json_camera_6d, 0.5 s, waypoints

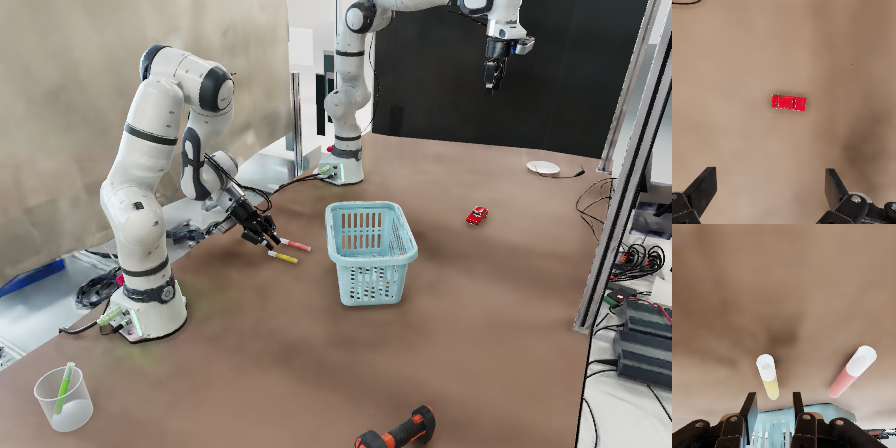R -201 64 1513, 69 72 0, 48 -45 75, 34. L 510 -427 1530, 1 88 48, -52 42 -75, 88. Camera 857, 0 -86 -50
{"right": {"position": [-0.201, 0.064, 1.513], "rotation": [-0.540, 0.522, 0.660, 0.479, -0.454, 0.751], "gripper": 0.034}, "left": {"position": [0.510, -0.427, 1.530], "rotation": [0.854, 0.244, -0.460, -0.520, 0.417, -0.745], "gripper": 0.088}}

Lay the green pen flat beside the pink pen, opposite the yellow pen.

{"right": {"position": [-0.184, 0.008, 1.419], "rotation": [-0.471, 0.450, 0.759, 0.648, -0.407, 0.644], "gripper": 0.034}, "left": {"position": [0.510, -0.427, 1.530], "rotation": [0.854, 0.244, -0.460, -0.520, 0.417, -0.745], "gripper": 0.088}}
